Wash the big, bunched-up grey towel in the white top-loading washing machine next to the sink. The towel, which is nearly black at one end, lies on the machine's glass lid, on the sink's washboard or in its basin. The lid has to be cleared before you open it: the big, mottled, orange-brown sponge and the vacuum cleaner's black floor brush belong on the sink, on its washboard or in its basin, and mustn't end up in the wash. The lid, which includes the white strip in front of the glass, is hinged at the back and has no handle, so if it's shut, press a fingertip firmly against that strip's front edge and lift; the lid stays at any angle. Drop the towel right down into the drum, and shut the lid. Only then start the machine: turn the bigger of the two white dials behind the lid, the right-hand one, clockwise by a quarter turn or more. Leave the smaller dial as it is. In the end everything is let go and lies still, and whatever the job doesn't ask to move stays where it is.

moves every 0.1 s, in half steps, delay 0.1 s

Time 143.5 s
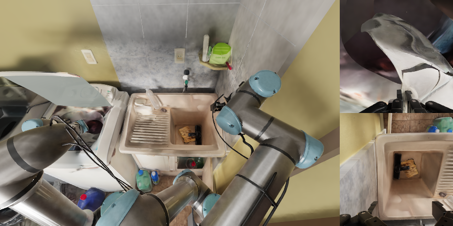C549 R565628365498588547400496502087 L318694392478578559414514450009

L507522499
L504512500
L502506501
L502504501
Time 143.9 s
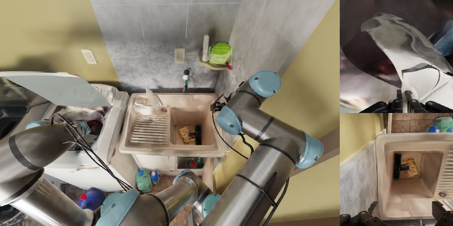C549 R565628365498588547400496502087 L319697392478578559414514450009

hold
hold
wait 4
L500500500500500500540
L500500500500500500540
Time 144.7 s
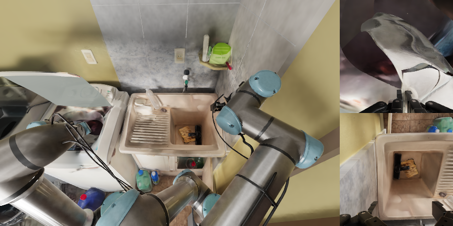C549 R565628365498588547400496502087 L320698392478578559414514450009

L500500500500500500540
L500500500500500500540
L500500500500500500540
L500500500500500500540
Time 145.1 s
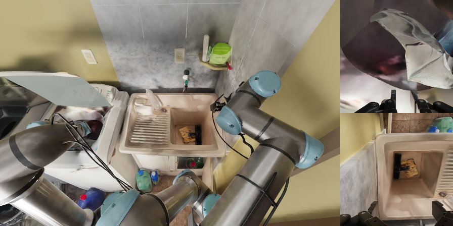C549 R565628365498588547400496502087 L320698392478578559414514450034

L500500500500500500540
L500500500500500500539
L500500500500500500537
L500500500500500500529
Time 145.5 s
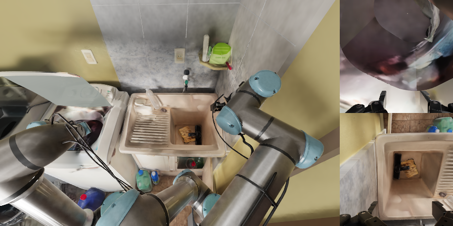C549 R565628365498588547400496502087 L320698392478578559414514450066

L500500500500500500514
hold
hold
hold
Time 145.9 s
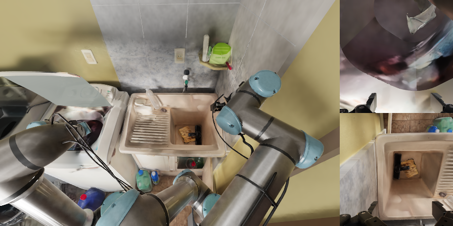C549 R565628365498588547400496502087 L320698392478578559414514450087

hold
hold
hold
hold
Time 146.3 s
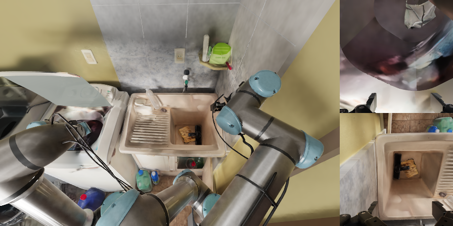C549 R565628365498588547400496502087 L320698392478578559414514450087

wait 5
L498484495500496500500
L499468490500490500500
L498424474500480500500
L499384461500470500500
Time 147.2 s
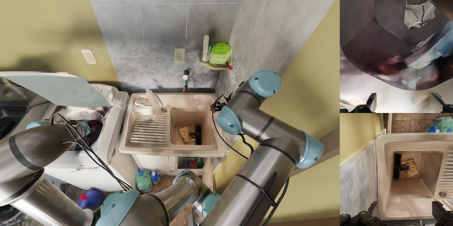C549 R565628365498588547400496502087 L319697391477578558415514449087

L497348448500460500500
L497324439500454500500
L498308437504450497500
L501298441506448494500
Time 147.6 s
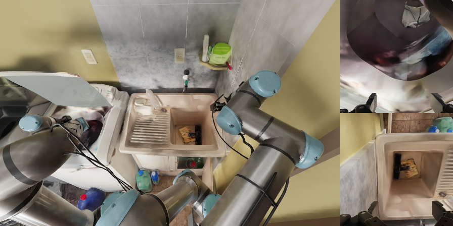C549 R565628365498588547400496502087 L319681386469578554424514437087

L505292450512448486500
L510290457516448479500
L515286472524450470500
L521284482529450464500
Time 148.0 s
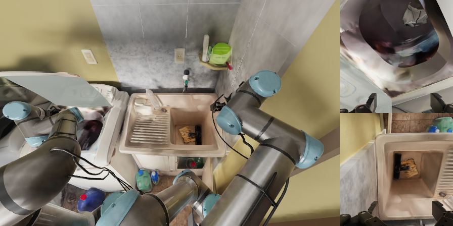C549 R565628365498588547400496502087 L319657380462578550440520422087

L526282498537450454500
L530280507543452446500
L532278516549452440500
L536278522554452436500
